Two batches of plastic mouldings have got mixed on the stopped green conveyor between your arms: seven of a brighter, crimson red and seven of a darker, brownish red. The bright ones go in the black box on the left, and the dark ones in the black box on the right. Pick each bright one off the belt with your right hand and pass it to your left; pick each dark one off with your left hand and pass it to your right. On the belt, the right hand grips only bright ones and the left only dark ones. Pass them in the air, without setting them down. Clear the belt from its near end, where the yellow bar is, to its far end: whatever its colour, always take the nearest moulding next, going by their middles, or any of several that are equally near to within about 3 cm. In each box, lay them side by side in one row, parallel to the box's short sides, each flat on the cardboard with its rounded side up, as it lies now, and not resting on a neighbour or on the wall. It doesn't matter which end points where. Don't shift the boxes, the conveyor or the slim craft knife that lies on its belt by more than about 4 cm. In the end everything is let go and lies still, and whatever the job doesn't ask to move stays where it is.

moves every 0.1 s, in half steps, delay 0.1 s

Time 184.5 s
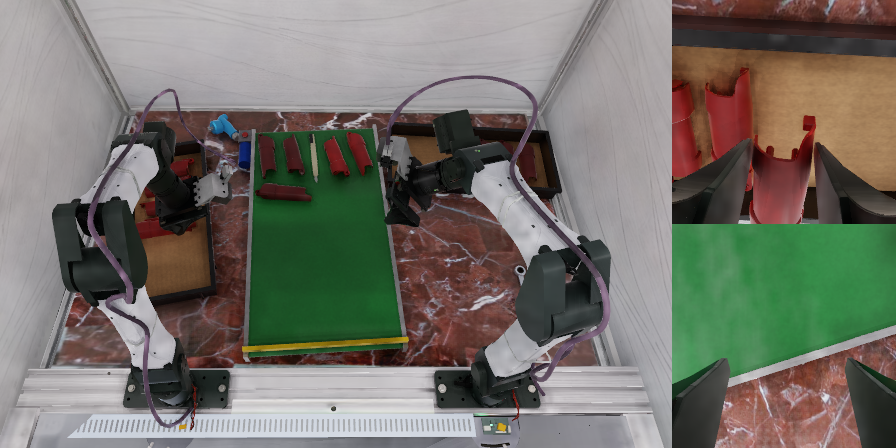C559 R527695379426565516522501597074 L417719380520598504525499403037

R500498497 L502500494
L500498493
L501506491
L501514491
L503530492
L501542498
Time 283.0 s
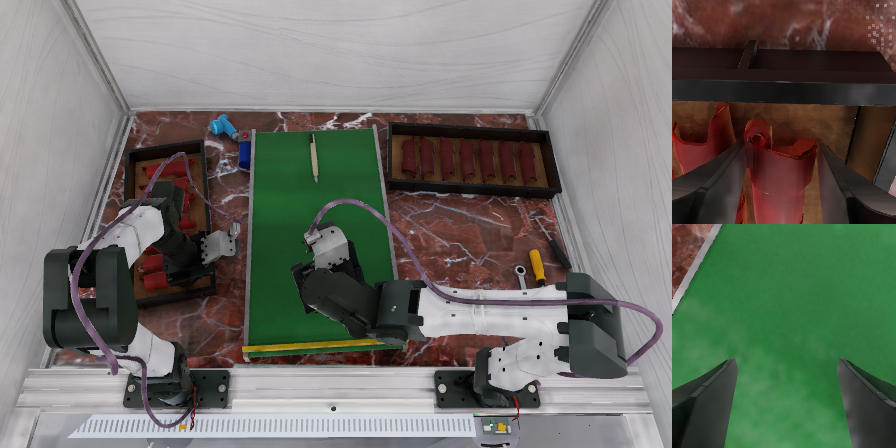C559 R493696341457548577587500549064 L422733354522598503521498402041

L500500500500500500509
L498500499500500500508
hold
hold
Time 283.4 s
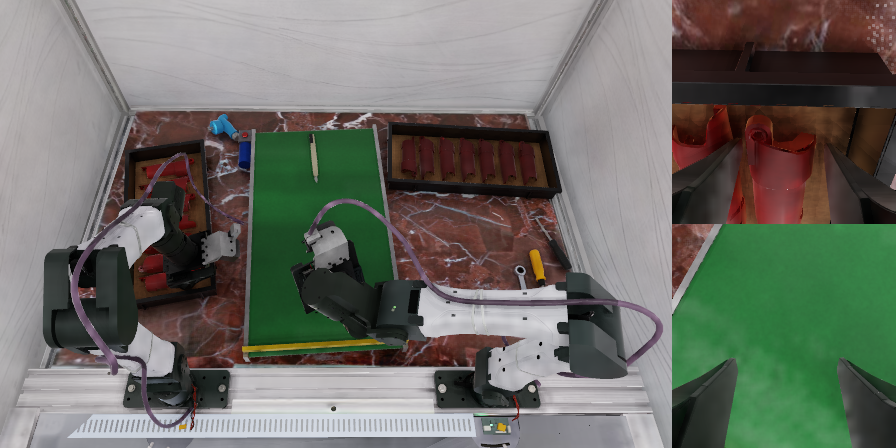C559 R493696341457548577587500549064 L422733354522598503521498402049

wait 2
L500482500
L500468500
L500422500
L499376504
L500350507504500501515
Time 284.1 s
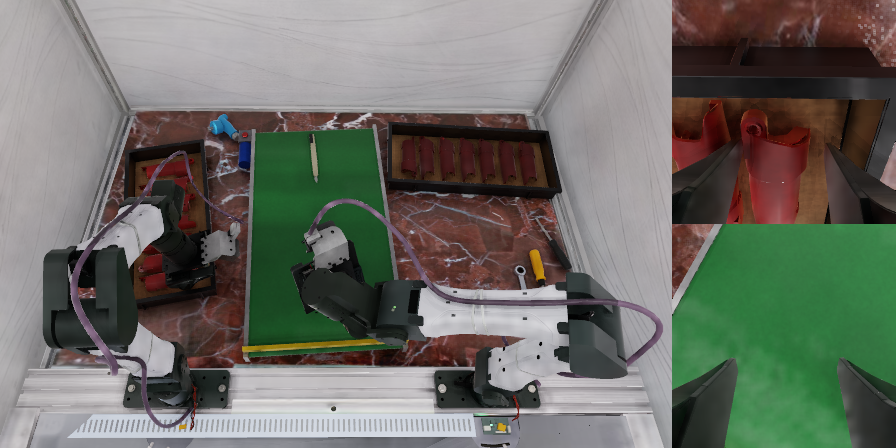C559 R493696341457548577587500549064 L422729354522598501521497402049

L499350494500500500515
L500390476493500500511
L502424467487500501500
L502456467488500499500
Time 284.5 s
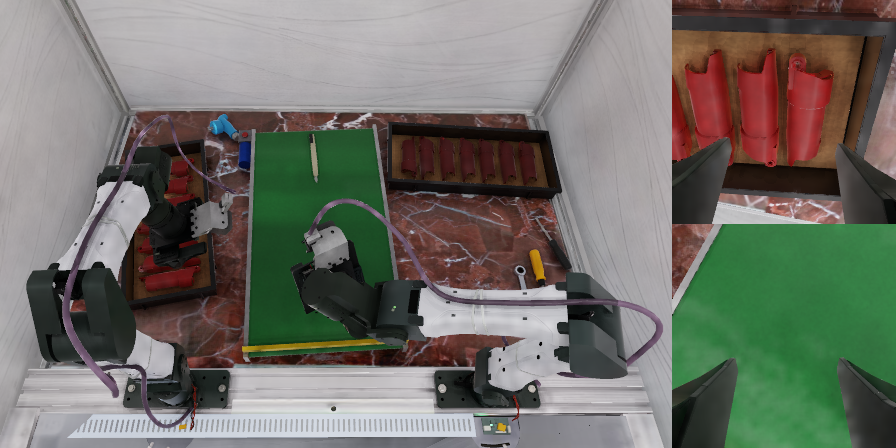C559 R493696341457548577587500549064 L421710359522597506521502402064

L500470476493500500500
L499478484
L500478493
L501478496
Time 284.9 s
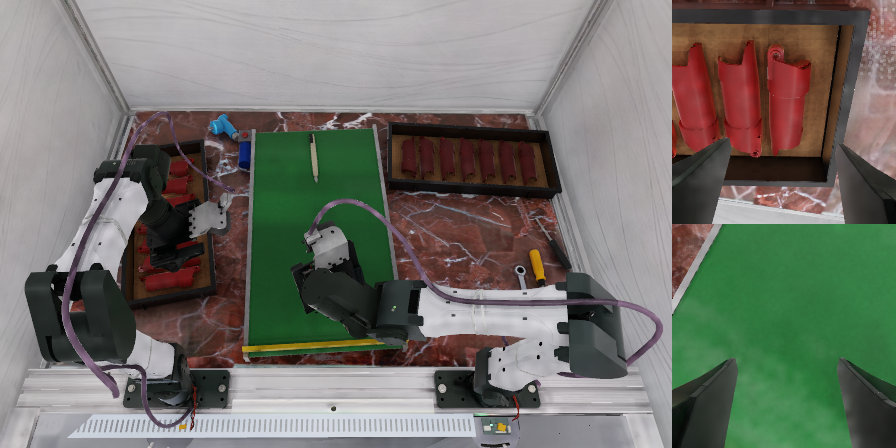C559 R493696341457548577587500549064 L422708355522598502521497402064

L500478497
L498478499
L498480499
L500478500
L500478500
L500480500
L498478499
L500478500
L498478499
L500478500
L500478500
L500478500
L498480499
L498478499
L500482500
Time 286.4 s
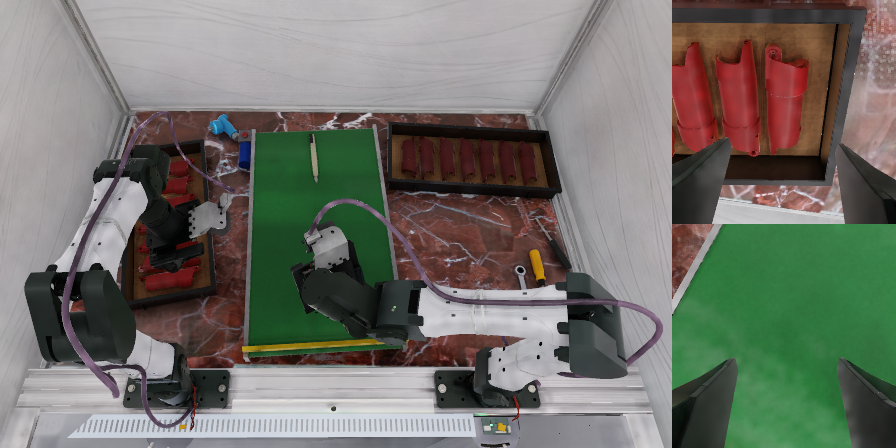C559 R493696341457548577587500549064 L422707355522598501521496402064

L501484498
L500484500
L498484499
L498484499
L500484500
L500484500
L500484500
L498484499
L500484500
L500484500
L500484500
L498484499
L498486499
L500486500
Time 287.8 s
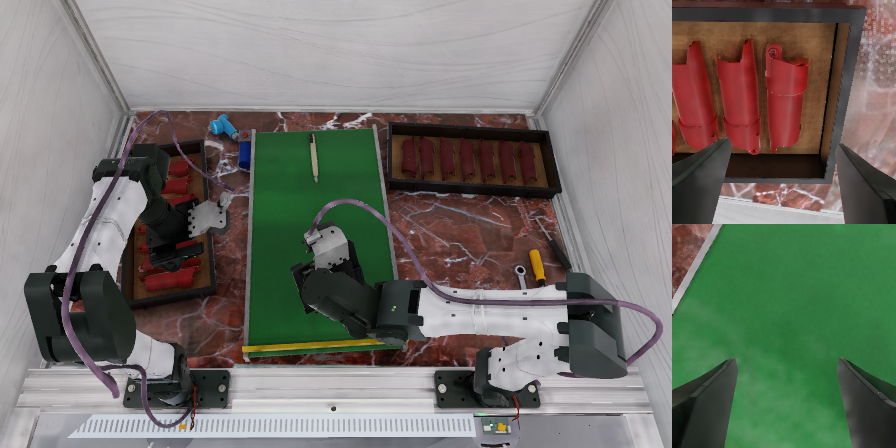C559 R493696341457548577587500549064 L422707355522598501521497402064

L501490498
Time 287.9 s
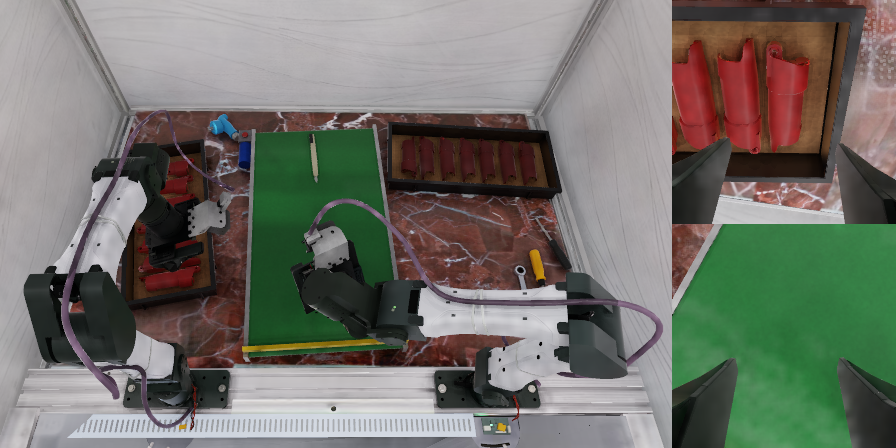C559 R493696341457548577587500549064 L422706355522598501521497402064

done
